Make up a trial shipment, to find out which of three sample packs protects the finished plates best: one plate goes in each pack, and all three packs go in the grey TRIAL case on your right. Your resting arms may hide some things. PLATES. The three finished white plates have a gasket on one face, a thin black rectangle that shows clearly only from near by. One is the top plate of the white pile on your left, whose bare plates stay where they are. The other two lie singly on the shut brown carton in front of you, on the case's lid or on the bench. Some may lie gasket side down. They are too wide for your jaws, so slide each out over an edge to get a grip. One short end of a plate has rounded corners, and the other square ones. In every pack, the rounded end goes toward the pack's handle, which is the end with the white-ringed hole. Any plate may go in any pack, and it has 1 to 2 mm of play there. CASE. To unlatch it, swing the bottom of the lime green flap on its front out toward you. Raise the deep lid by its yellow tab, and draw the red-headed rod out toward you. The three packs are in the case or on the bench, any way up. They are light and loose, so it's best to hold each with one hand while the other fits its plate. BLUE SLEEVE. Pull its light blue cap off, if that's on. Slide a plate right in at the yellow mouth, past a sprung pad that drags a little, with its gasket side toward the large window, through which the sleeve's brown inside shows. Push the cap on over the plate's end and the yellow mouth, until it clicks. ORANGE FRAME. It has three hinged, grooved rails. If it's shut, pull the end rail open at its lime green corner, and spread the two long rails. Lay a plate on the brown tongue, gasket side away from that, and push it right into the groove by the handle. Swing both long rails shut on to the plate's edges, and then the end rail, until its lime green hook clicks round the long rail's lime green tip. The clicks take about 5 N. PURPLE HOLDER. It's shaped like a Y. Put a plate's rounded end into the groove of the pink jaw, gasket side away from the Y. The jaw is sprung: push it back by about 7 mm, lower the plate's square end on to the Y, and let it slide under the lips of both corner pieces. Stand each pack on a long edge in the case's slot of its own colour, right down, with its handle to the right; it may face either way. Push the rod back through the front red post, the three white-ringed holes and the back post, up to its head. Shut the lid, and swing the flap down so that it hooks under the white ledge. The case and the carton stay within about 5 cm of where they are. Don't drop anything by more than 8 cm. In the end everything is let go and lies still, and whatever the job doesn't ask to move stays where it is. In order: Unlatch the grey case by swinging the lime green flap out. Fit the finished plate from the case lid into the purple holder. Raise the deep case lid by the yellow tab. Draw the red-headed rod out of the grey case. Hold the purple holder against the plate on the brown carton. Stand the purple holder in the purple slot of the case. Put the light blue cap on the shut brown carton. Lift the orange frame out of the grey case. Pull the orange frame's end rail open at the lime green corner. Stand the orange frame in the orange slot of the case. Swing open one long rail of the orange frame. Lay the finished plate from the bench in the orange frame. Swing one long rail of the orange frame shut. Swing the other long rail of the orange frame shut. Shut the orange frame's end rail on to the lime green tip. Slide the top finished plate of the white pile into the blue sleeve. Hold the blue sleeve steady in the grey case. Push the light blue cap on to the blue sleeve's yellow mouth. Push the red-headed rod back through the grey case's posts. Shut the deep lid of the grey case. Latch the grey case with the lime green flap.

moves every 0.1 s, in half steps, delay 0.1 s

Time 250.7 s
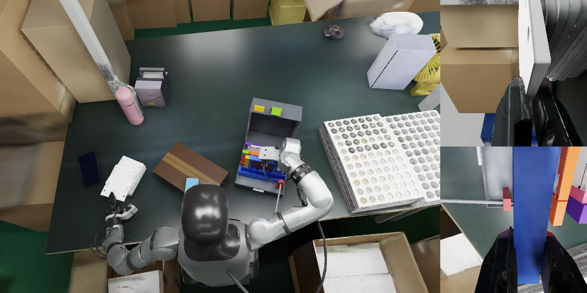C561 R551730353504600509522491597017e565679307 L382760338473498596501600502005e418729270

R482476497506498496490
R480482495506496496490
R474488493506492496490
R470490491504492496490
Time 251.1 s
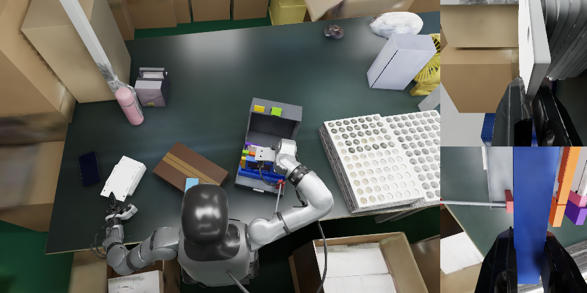C561 R547727351505599511520489597017e564678307 L382760338473498596501600502005e418729270

R468490489504492498490
R466490490504492498490
R466490490506492498490
R474492495504494498490
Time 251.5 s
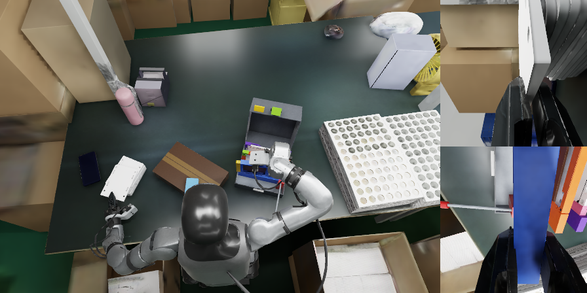C561 R542726349506599512516487598017e564677308 L382760338473498596501600502005e418729270

R474498495504492500490
R472502499504492500490
R466504496506490502490
R466506496504490500490
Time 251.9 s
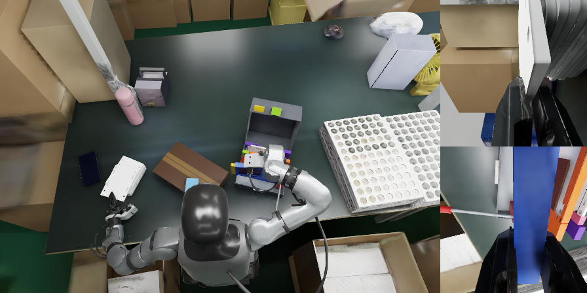C561 R538726348506599513511486598017e563677309 L382760338473498596501600502005e418729270

R466508494504490502490
R466508496504490500490
R470506497504492502490
R472506507506492502490
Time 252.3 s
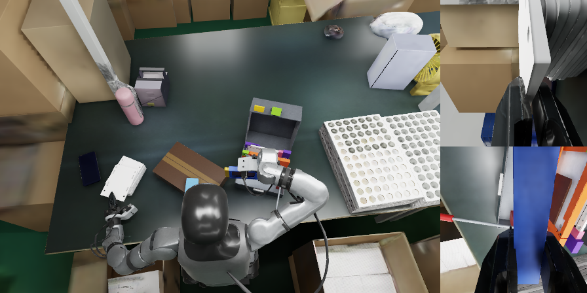C561 R532728346505599515505485599017e561677312 L382760338473498596501600502005e418729270

R473508515508492504490
R473508519508492504490
R475506519508494504490
R477504519508494504490
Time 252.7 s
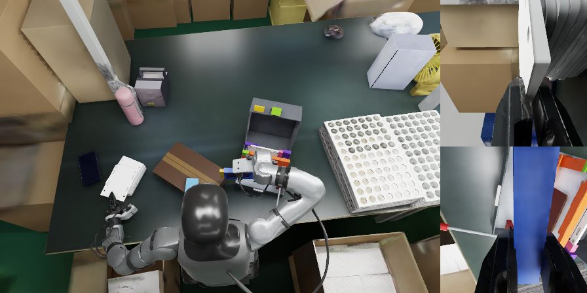C561 R528730348502598518500482598017e559678315 L382760338473498596501600502005e418729270

R479504519508496504490
R481502517508496504490
R481502515508496504490e492496508
R483502515506496504490e492494506
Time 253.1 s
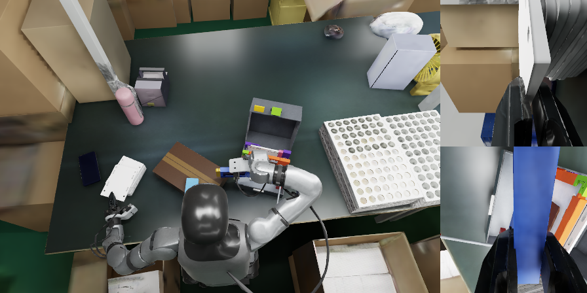C561 R524731350500598521498479598017e558678317 L382760338473498596501600502005e418729270

R490502510
R493500512504498502490
R493496516506500502490
R493496518506500502490
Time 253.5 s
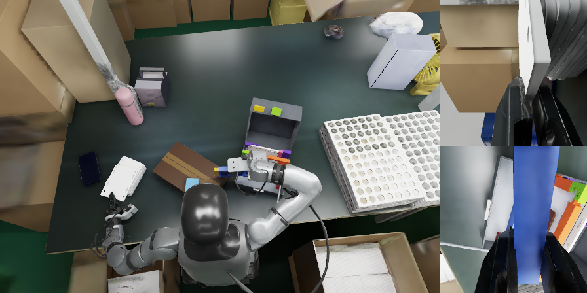C561 R523732351498598522497478598017e557678318 L382760338473498596501600502005e418729270

R495496518506500502490
R495498516506498502490
R495498518508498502490
R495496518508500502490
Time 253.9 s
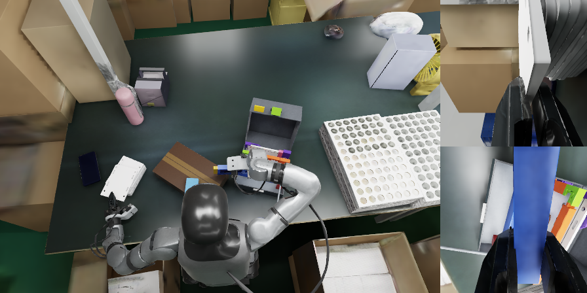C561 R522732353497597523497477597017e557678318 L382760338473498596501600502005e418729270

R495496518506500502490
R495494518506498502490
R495496518508498502490
R495496518506498500490
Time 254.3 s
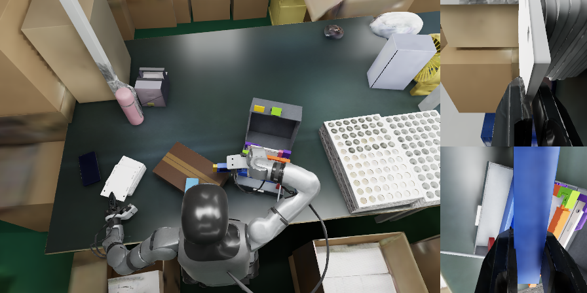C561 R521732355495597525497475597017e557679319 L382760338473498596501600502005e418729270

R495496518506500500490
R495494520508500500490
R497494514506500502490
R497496512
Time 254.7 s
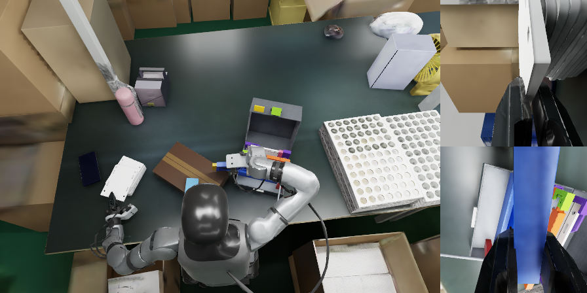C561 R521732356495596526497474596017e556679319 L382760338473498596501600502005e418729270

R498494510
R500494508
R500494508
R500494508
R500494506
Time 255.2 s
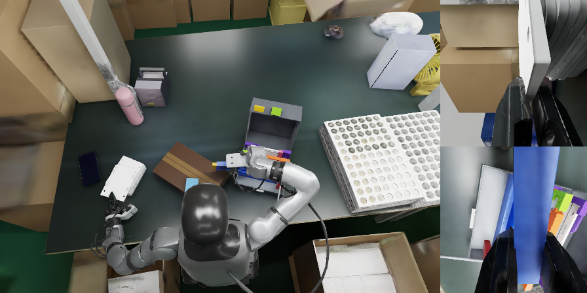C561 R521732357495596527497473596017e556679319 L382760338473498596501600502005e418729270

R500496504
hold
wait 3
L500478500
L500454500
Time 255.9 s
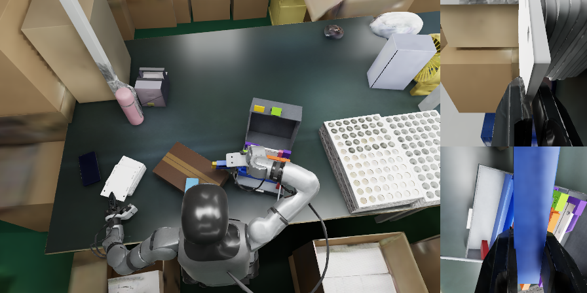C561 R521732358494596528497472596017e557679319 L382760338473499596501600502005e418728270

L511442515500498498496
L519436533502494496496
L534428550502494494496
L540422556498492492496
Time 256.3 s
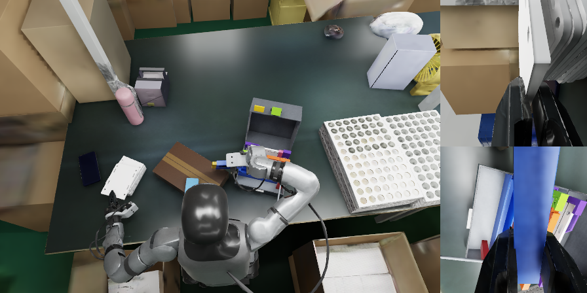C561 R521732358494596528497472596017e557679319 L385755339472505596503600496005e417724264

L545418558498492490496
L548420556499494488496
L558418557497498482496
L569416561495502478496
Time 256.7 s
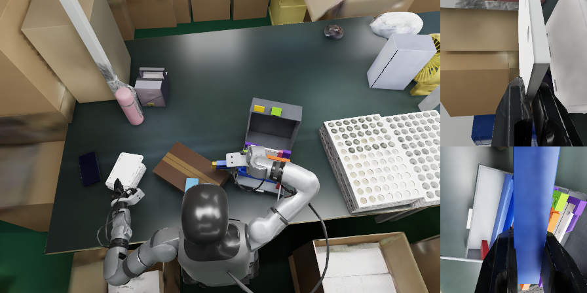C561 R521732358494596528497472596017e557679319 L393745348468512594511599491005e416720263

L573424557495508474496
L570434547495512472496
L555452532495512476496
L555456528497518476496
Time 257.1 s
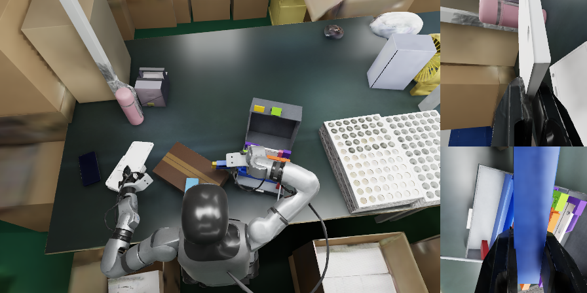C561 R521732358494596528497472596017e557679319 L405735357476523594527595484005e413719268

L559460527497522472496e497504524
L563462525495528470496e497506522
L567466519495530470496
L562478511493532472496
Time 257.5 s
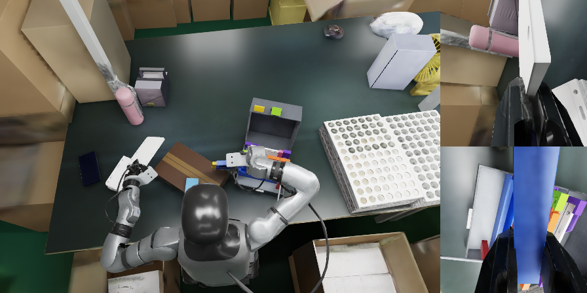C561 R521732358494596528497472596017e557679319 L415732361494532595541587474005e413719272

L558480509495532474496
L554482504495534474496
L554484500493534474496
L552486496491534476496
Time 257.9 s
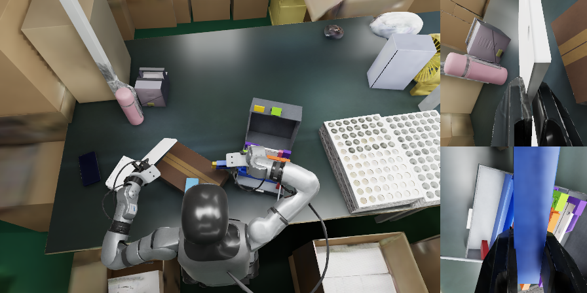C561 R521732358494596528497472596017e557679319 L425732362518538591549576458005e412719274

L552488492491536476496
L553496488489536477496
L553498486487534477496
L553500482485534479496
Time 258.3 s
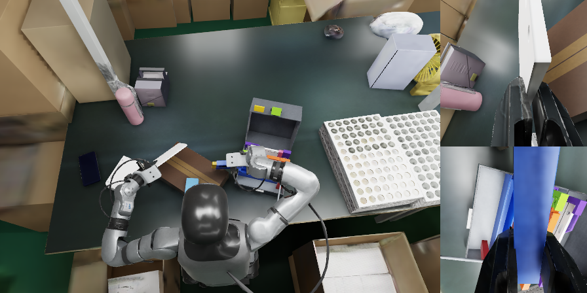C561 R521732358494596528497472596017e557679319 L434733360541542581550564441005e412719276

L551502480483534479496
L551504476481534479496
L547502476481532481496
L533498483487522487496
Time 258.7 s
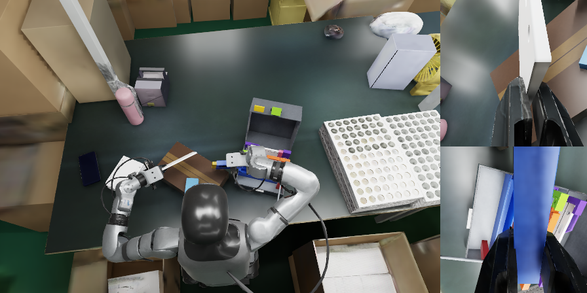C561 R521732358494596528497472596017e557679319 L443736356562545564543549424005e412720280

L527496487490516490496
L525496487490516492496
L525494489490516492496
L520494491492512492496
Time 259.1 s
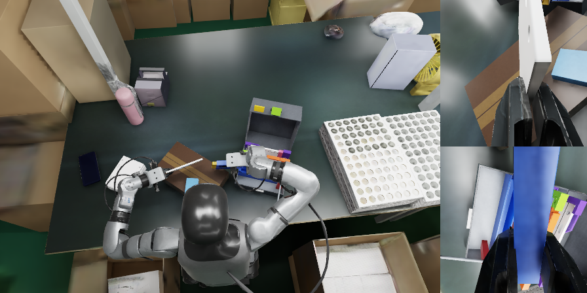C561 R521732358494596528497472596017e557679319 L448738353571547552537538415005e412720282

L514492497496508494496
L512490499498506496496
L512490499498506496496
L514492497496508494496
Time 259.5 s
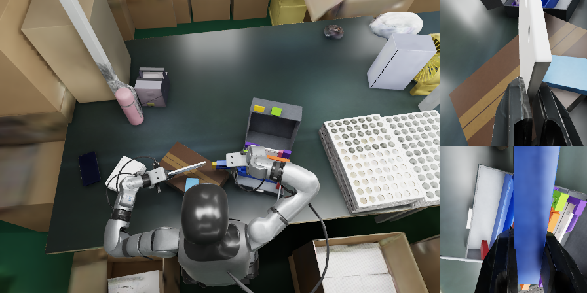C561 R521732358494596528497472596017e557679319 L450739351575548545533532411005e412720283

L514490497496508494496
L510490498498506496496
L506488500
L504486506
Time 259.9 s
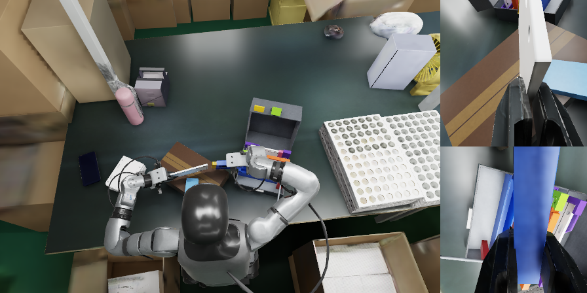C561 R521732358494596528497472596017e557679319 L452740349578548539529527408005e412720284

L502484508506500498496
L502484508506500498496
L502484506506498498496
L500486506506498498496
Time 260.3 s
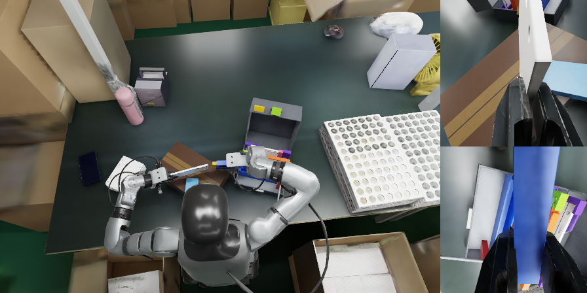C561 R521732358494596528497472596017e557679319 L453740349579548539529527408005e412720285

L500488504
L500494502
hold
hold
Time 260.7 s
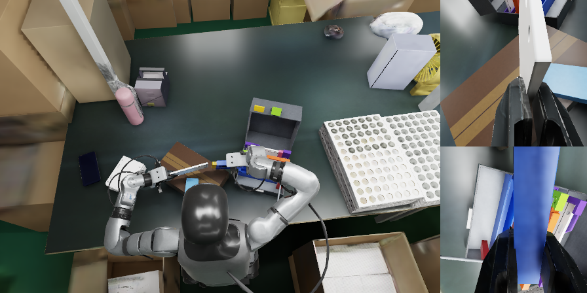C561 R521732358494596528497472596017e557679319 L453738350579547541530529409005e412720285

hold
hold
L508500502
L518500503
L522502503
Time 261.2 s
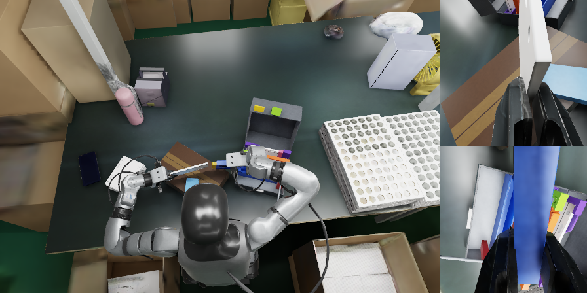C561 R521732358494596528497472596017e557679319 L453738350578546541530529409005e412720285

L520506501
L516504501
L514504501
L510506496
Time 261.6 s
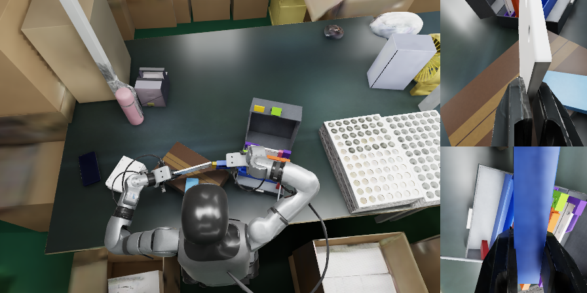C561 R521732358494596528497472596017e557679319 L456737350578546541530529409005e412720285

L506506494
L504508490
L504504490
L502502494502502500496
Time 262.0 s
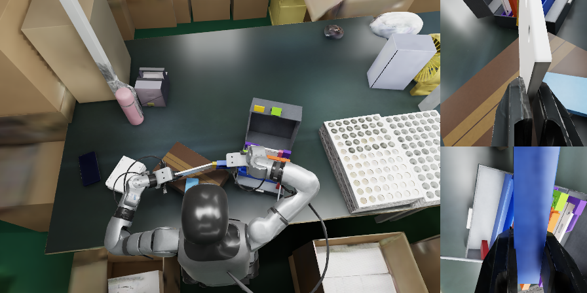C561 R521732358494596528497472596017e557679319 L457738349578547541530528409005e412720285

L502502494500506502496
L502500502500512504496
L499498512498514504496
L501498518498518506496
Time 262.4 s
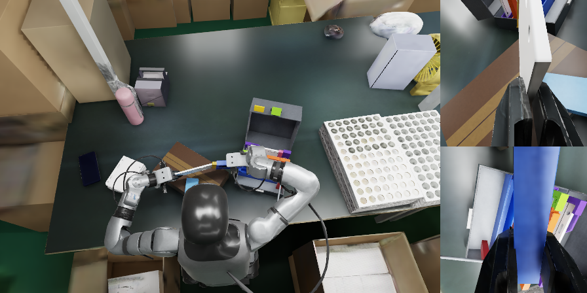C561 R521732358494596528497472596017e557679319 L457737350579547539527530409005e412720286

L503504518496518506496
L503506518496518506496
L501508512496512504496
L502510508496510504496
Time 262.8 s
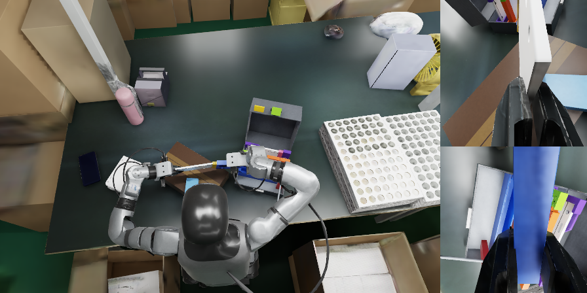C561 R521731358494596529497471596017e557679319 L458736354582549531517531406005e414720293

L504506510496510506496
L505502512498512506496
L503502512498512506496
L503504512498512504496
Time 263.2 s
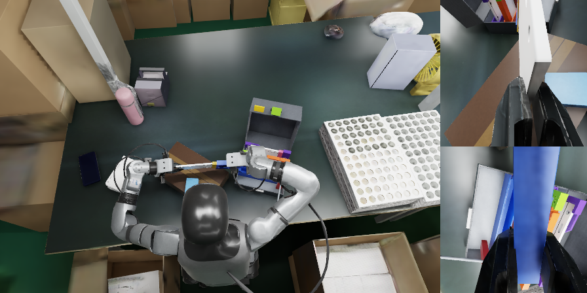C561 R521732358494596528497471596017e557679319 L458736356582551525510530405005e415720298

L502504508498508502496
L502506504
L502504500
L504502500
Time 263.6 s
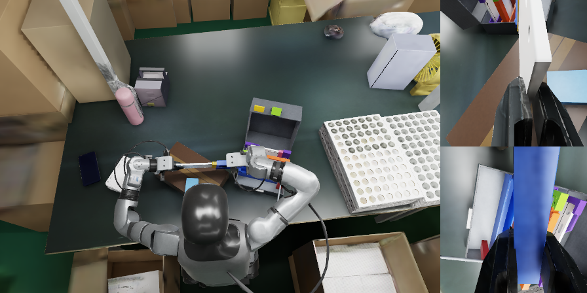C561 R521732358494596528497472596017e557679319 L458736357583552521506529405005e416721301

L504502500
L504502500
hold
hold
hold
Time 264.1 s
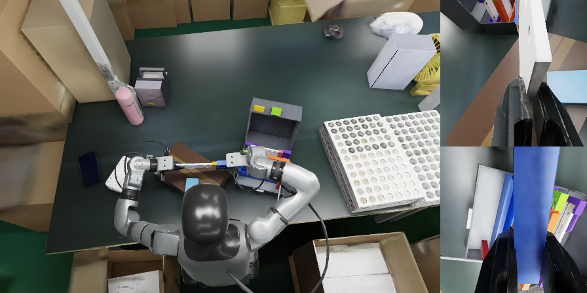C561 R521732358494596528497472596017e557679319 L459736357583552521506529405005e416721301

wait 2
L512500501
L524502501
L540502502
L550502502
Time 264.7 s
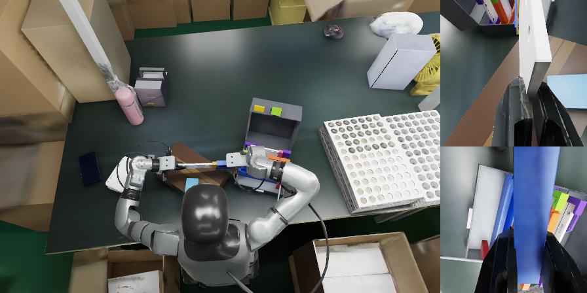C561 R521732358494596528497472596017e557679319 L461736357583552521506529404005e417721302

L554502502
L554504502
L554506502
L554506504
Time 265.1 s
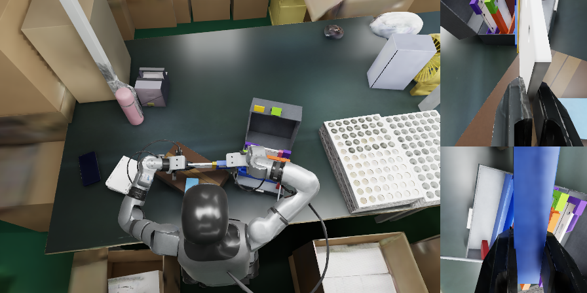C561 R521732358494596528497472596017e557679319 L471737357583552521505529404005e419722304

L536504502
L534504502
L530504501
L532504501
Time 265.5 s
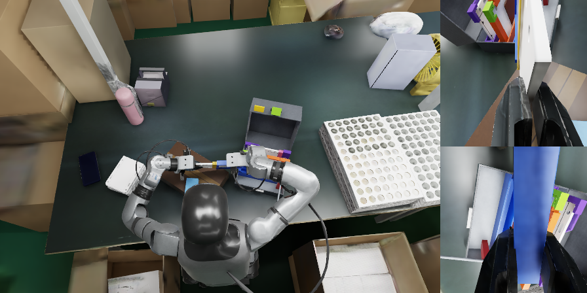C561 R521732358494596528497472596017e557679319 L478737358583552520505529404005e421724307

L522504501
L518504501
L516502501
L518502501
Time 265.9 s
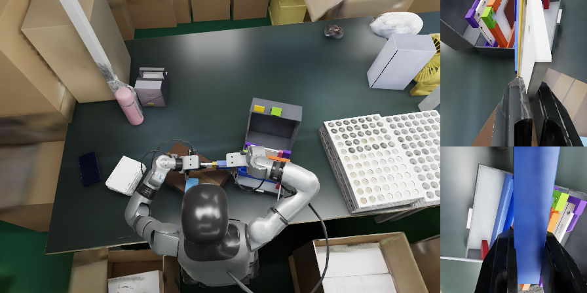C561 R521732358494596528497472596017e557679319 L482737358583552520505529404005e423724308

L520502501
L514502501
L512502501
L514502501
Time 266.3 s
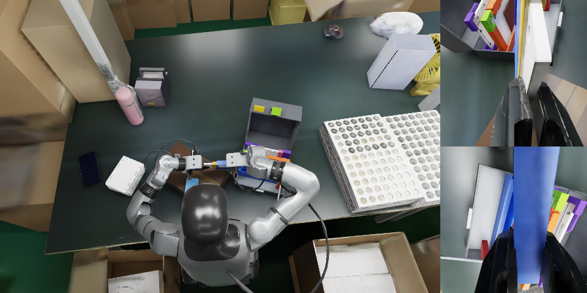C561 R521732358494596528497472596017e557679319 L484737358583552520505529404005e424725310

L512502501
L508502500
L506502500
L506502500
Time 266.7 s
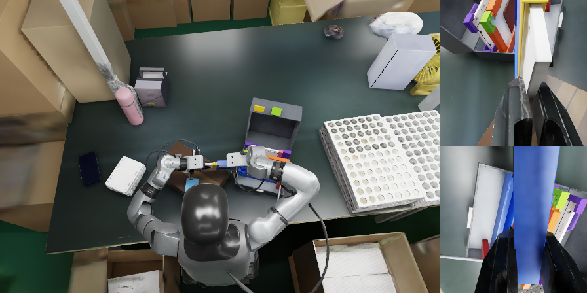C561 R521732358495596528498472596017e557679319 L485737358582553520505529404005e424725310

L504502500
L504502500
L504500500
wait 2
L504500500500500500519
L502500500500500500519
L502500498500500500514
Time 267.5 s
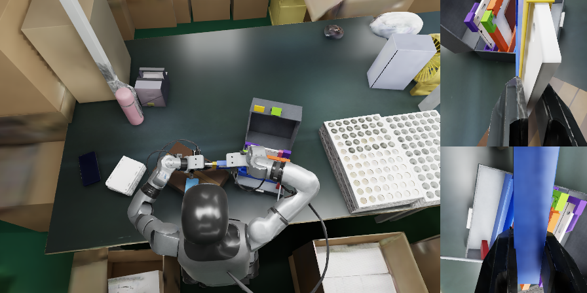C561 R520732358494596528496472596017e557679319 L485738359582553521506529404015e424725310

R506500502 L502500496
R508502500 L482488493
R506502500 L464480492
R504502500 L452470490
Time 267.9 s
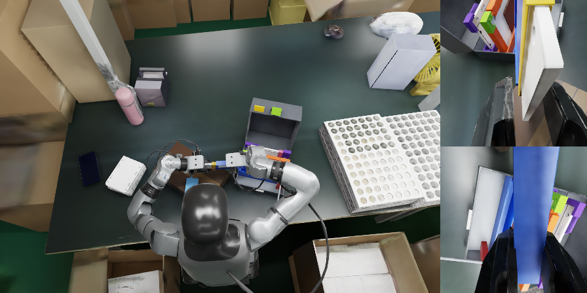C561 R520731358494596528496471596017e557679319 L484737358582553521506529404023e424724310

L452466490
L466478492510498500515
L480492497518496503515
L488500499530494507508
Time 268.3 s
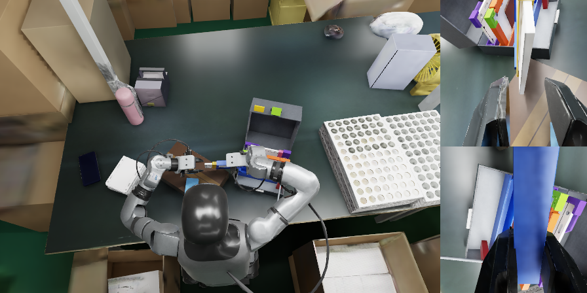C561 R521732358494596528497471596017e557679319 L478733356582553522506531405033e420722306

L484502503540490510500
L482504503544488512500
L482500503546490512500
L482500503546490512500
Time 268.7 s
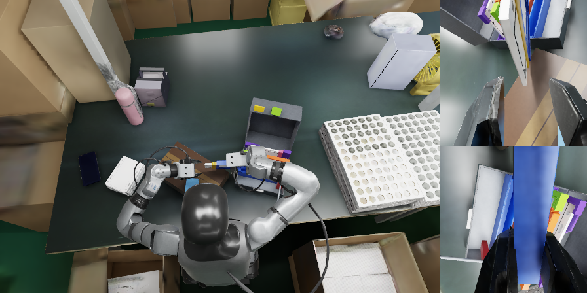C561 R521732358494596528497472596017e556679319 L476735355578551537508549413038e417724299

L480500501546490512500
L478500499546492510500
L476500497548494512500
L474500495548494512500
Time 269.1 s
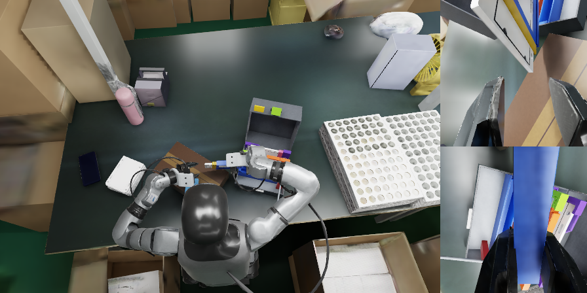C561 R521732358494596528497472596017e556679319 L472737355572545553510569429038e415725291

L474502493548494512500e498510448
L472502489548496510500e502510446
L469502487548498510500
L461506480546502510500
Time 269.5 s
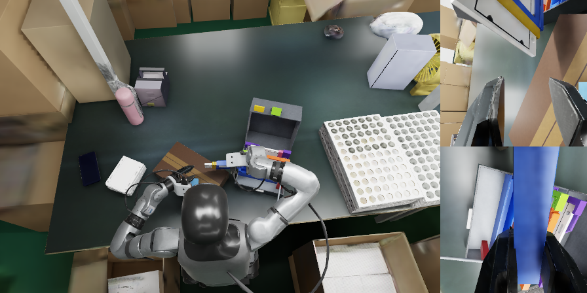C561 R521732358494596528497472596017e556679319 L468738353568533566507586450038e415726281

L457510474546504508500
L452518462544510506500
L446524452540514502500
L447534442532520499500
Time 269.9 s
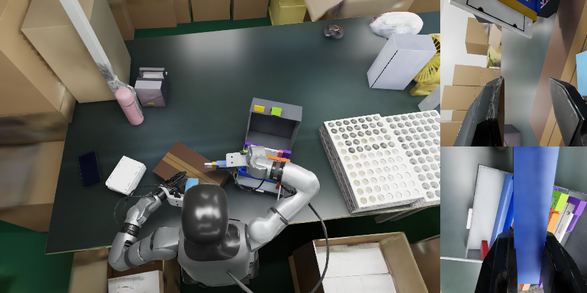C561 R521732358494596528497472596017e556679319 L460740348568516571503597475038e415726273

L451540436522524497500
L468534453510518496500
L478536455506516496500
L480540453506516496500
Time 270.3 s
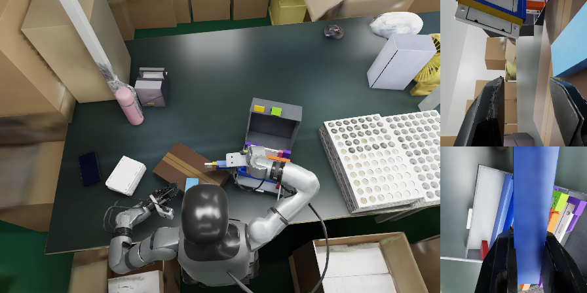C561 R521732358494596528497472596017e556679319 L453745340577505564503599489038e416726271

L484534461502514498500
L490538463502512500500
L494538466504512500500
L496544464502512500500
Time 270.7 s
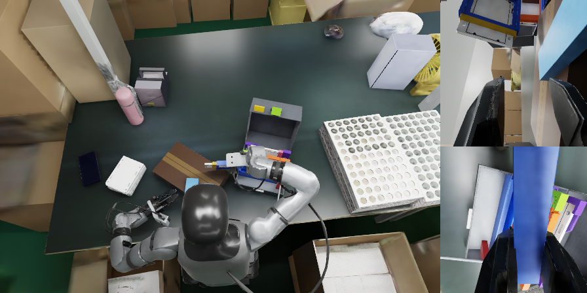C561 R521732358494596528497472596017e556679319 L451750334582500558504600495038e417728273

L497536470500510502500
L499532474500506502500
L501526478500506502500
L501524480
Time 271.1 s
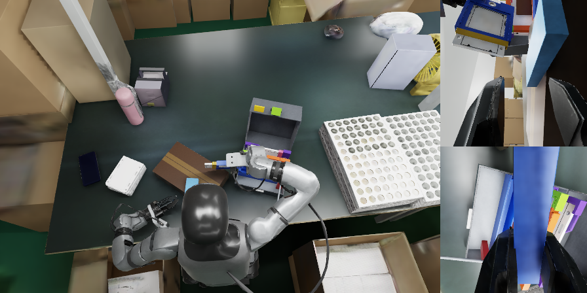C561 R521732358494596528497472596017e556679319 L451755330585499553503600498038e418730273

L501522482500504502500
L501522482
L501522482500504502500
L501520484
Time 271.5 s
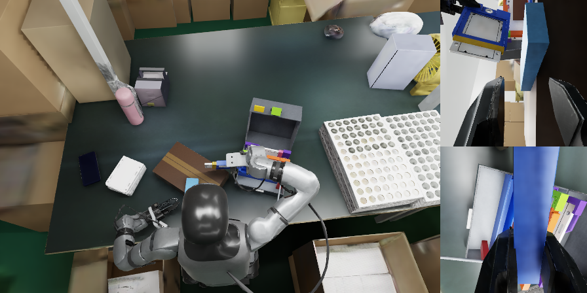C561 R521732358494596528497472596017e556679319 L452757328586498551502600500038e418730274

L499516486
L499512488
L498508490
L498506492
